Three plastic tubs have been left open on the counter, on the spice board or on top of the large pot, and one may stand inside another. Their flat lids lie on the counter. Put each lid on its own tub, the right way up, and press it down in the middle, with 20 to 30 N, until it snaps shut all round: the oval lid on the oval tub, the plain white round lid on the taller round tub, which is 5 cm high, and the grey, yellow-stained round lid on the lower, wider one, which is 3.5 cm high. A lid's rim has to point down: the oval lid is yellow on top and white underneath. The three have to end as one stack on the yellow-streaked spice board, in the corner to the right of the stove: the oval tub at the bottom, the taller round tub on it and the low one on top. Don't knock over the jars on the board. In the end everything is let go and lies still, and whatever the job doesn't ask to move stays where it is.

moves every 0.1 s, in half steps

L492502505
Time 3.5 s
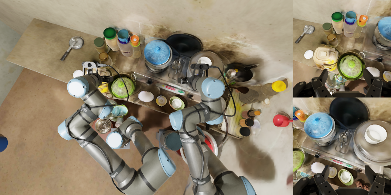C576 R562695325499588547600502498087 L435695329500587550600501497088

L465510519496500501500
L428524540491498501500
L387538559484498503500
L355558571482496502500
L331580579478498503500
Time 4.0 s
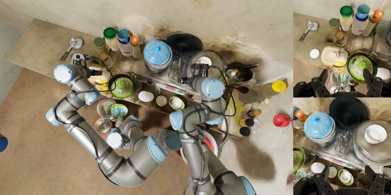C576 R562695325499588547600502498087 L417701339499590543600502498088

L315604578478496501500
L306626572477498500500
L304646561475498499500
L314658550475500499500
L330664534477500498500
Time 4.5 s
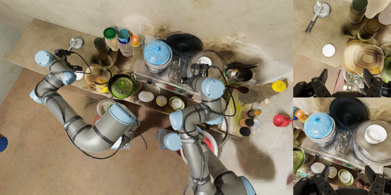C576 R562695325499588547600502498087 L374731354498597525600502499088

L354658522480500497500
L380642510482500498500
L411612504485500499500
L447572500492500499500
L477532500
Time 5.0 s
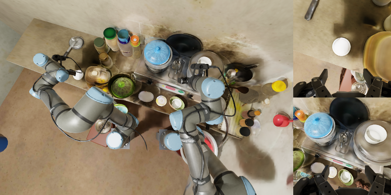C576 R562695325499588547600502498087 L348761357500599512600500499088

L493506502
hold
hold
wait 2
L494538511496500501500
L485624529487500500500
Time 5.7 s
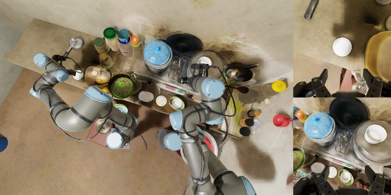C576 R562695325499588547600502498087 L347766358500600510600500499088

L482702543479500499500
L489690536479498499500
L498602518489498500500
L501526504
hold
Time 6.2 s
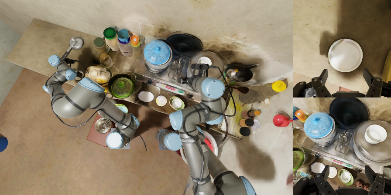C576 R562695325499588547600502498087 L346793363500600500600500500088

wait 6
L500502500
L500504500
L500506500
L500508500
L500508500
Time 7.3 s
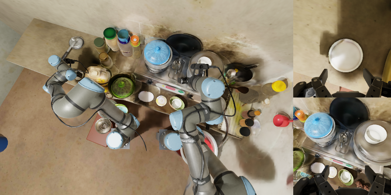C576 R562695325499588547600502498087 L345793363500600500600500500088

L502510501
L502510501
L502510501
L502510501
L502512501
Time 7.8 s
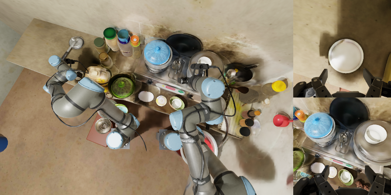C576 R562695325499588547600502498087 L345794364500600500600500500088

L502512501
L502510501
L502510501
L504510501
L504512501
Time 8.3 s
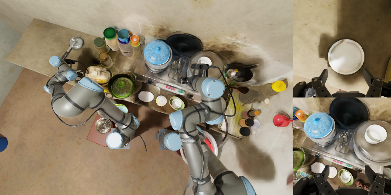C576 R562695325499588547600502498087 L345795364500600500600500500088

L504510499
L503510499
L503510499
L500510500
L500510500
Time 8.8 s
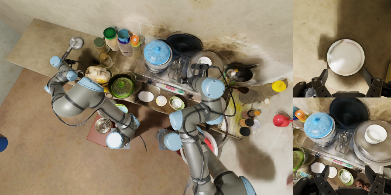C576 R562695325499588547600502498087 L346797364500600500600500500088

L502510501
L502510501
L502510501
L503508499
L502508501
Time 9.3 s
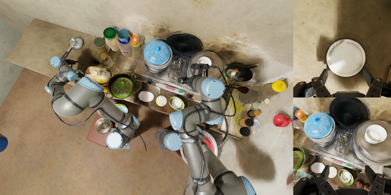C576 R562695325499588547600502498087 L346797364500600500600500500088

L502510501
L500510500
L500508500
L502508501
L501508503
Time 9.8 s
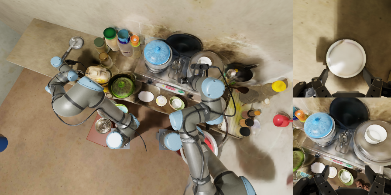C576 R562695325499588547600502498087 L345798364500600500600500500088

L502508505
L501506504
L501504504
L501504504
L502504507
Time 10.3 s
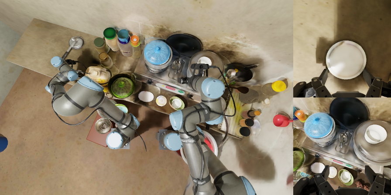C576 R562695325499588547600502498087 L346799365500600500600500500088

L502506507
L500506506
L501506504
L502504507
L502504505
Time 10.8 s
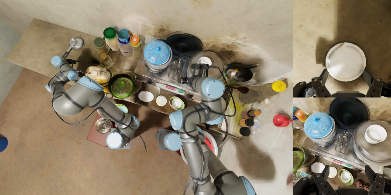C576 R562695325499588547600502498087 L346799366500600500600500500088

L501504503
hold
hold
hold
hold
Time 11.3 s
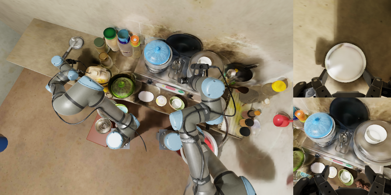C576 R562695325499588547600502498087 L346800366500600500600500500088

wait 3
L501500498
L501500498500500500492
L501500498500500500492
L499498497500502500493
L499498497500500500495
L499500497500500500495
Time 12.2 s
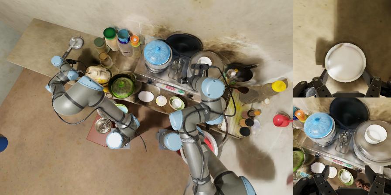C576 R562695325499588547600502498087 L346800366500600500600500499085

L499500497500500500495
hold
hold
hold
hold
L501484498
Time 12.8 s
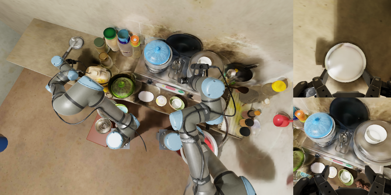C576 R562695325499588547600502498087 L346800366500600500600500499085

L501468498
L502438501500500500490
L501420503
L505398504
L511388506
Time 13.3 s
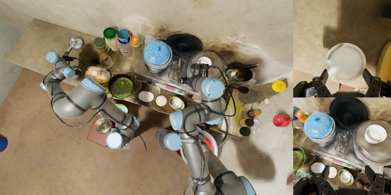C576 R562695325499588547600502498087 L347784366501600500600499499085

L514380507
L514380507
L514380507
L514380507
L516380508
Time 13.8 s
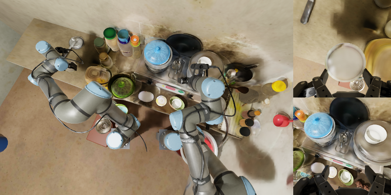C576 R562695325499588547600502498087 L350758367501600500600499499085

L516380508
L515400505
L511420504
L506458502
L501480503
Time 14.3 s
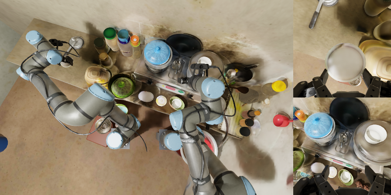C576 R562695325499588547600502498087 L353740368501600500600499499085

L502496501
L502496501
hold
hold
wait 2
R497514501497502501500
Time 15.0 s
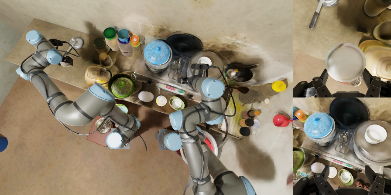C576 R562696325499588547600502498087 L353739368500600500600500499085

R492554504492510505500
R484614503483520511500
R478668496476532515500
R477706481469540516500
R479728458463546514500
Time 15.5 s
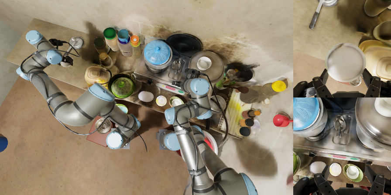C576 R559723324499594534598508480087 L353739368500600500600500499085

R487736436461548514500
R493728414462550510500
R501706403466548507500
R506672400470542502500
R507628415476534502500
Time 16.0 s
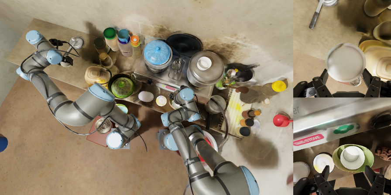C576 R558775303500600504580503441087 L353739368500600500600500499085

R506578443485522501500
R503532475494510500500
R500508494
hold
hold
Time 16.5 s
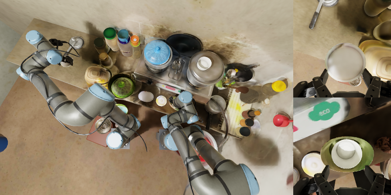C576 R558782298500600500576500435087 L353739368500600500600500499085

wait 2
R502500501
R503502503
R503502503
R502500505
R502500505
R504500508500502500500
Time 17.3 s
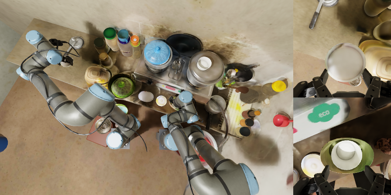C576 R559783299500600500576500435087 L353739368500600500600500499085

R504500508
R502500505
R502500505
R502500505
R504500506
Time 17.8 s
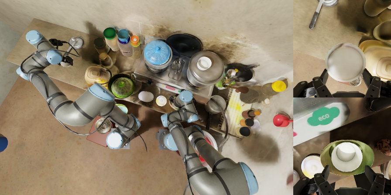C576 R559783300500600500576499435087 L353739368500600500600500499085

R504498506
R504500506
R504500506
R504500506
R504498506
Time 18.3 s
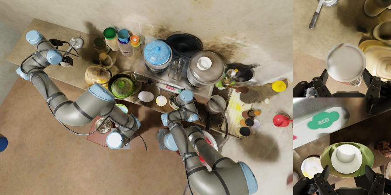C576 R560783301500600500576499435087 L353739368500600500600500499085

R502498505
R502500505
R502500505
R504500506
R504498506
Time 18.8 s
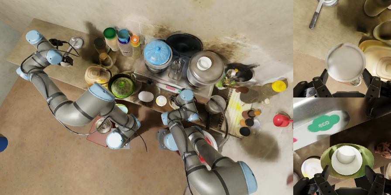C576 R561783301500600500576499435087 L353739368500600500600500499085

R504498506
R504498506
R504500506
R502500505
R502500505
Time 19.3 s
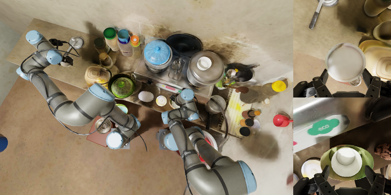C576 R562783302500600500576499435087 L353739368500600500600500499085

R502500505
R504500506
R504500506
R504500506
R502502505
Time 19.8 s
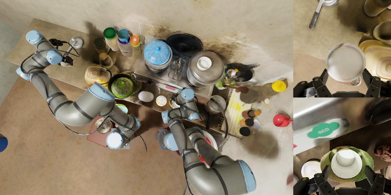C576 R562783303500600500576499435087 L353739368500600500600500499085

R502500505
R501502504
R503502503
R501504503
R502506501
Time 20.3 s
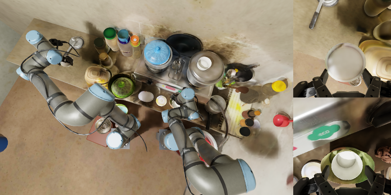C576 R563784304500600500576500435087 L353739368500600500600500499085

R502506501
R502504501
R502504501
R500506500
R500506500
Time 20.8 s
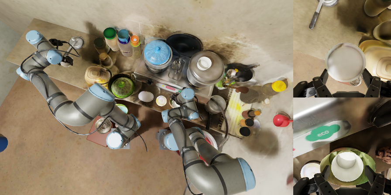C576 R563785304500600500576500435087 L353739368500600500600500499085

R500506500
hold
R500504500
R500504500
R500506500
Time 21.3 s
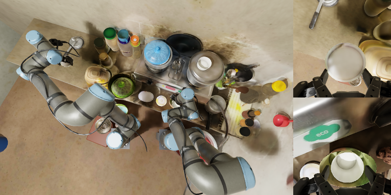C576 R563786304500600500576500435087 L353739368500600500600500499085

R500506500
R500504500
R500504500
R500506500
R500508500
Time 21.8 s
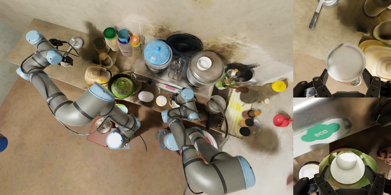C576 R563787304500600500576500435087 L353739368500600500600500499085

R500506500
R500506500
R500506500
R501506498
hold
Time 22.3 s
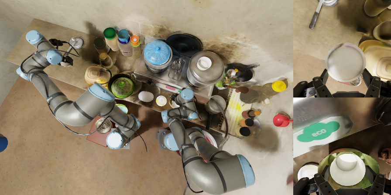C576 R563788304500600500576500435087 L353739368500600500600500499085

R500502500
R502502501
R500502500
hold
hold
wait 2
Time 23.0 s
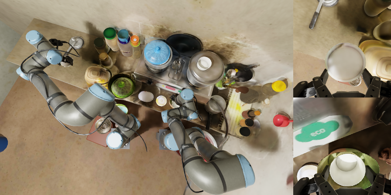C576 R563789304500600500576500435087 L353739368500600500600500499085

R500500500500500500474
R500500500500500500474
R500500500500500500475
R500500500500500500484
R500500500500500500485
R500500500500500500485
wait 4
R500486500
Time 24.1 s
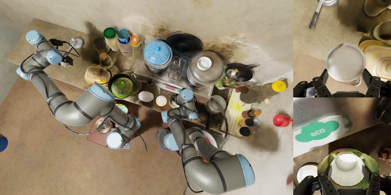C576 R563789304500600500576499435077 L353739368500600500600500499085

R500470500
R499440502
R499422502
R480408514502494501490
R461408526502488501490
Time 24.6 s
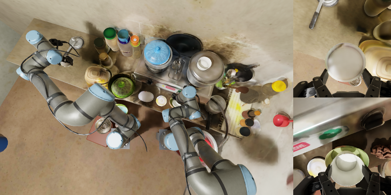C576 R561774305500600500577500436076 L353739368500600500600500499085

R436414541502480501490
R426422546500478500490
R417428548500476500490
R417430548500478500490
R417430548500476500490
